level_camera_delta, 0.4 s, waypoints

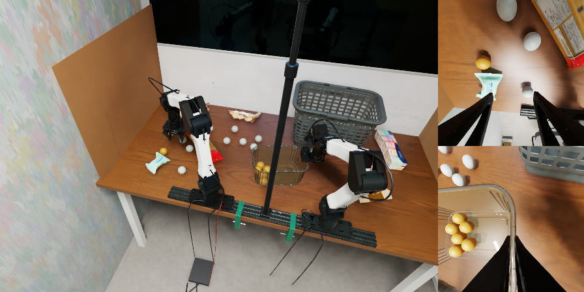R 413 900 898, -13 85 52, 99 13 3, 7. L -212 886 1014, -5 100 -3, 97 4 -22, 60. Camera 1022, 0 68 74, 100 0 0

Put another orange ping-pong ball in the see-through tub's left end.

R500503498498500500493 L435538527502485494500
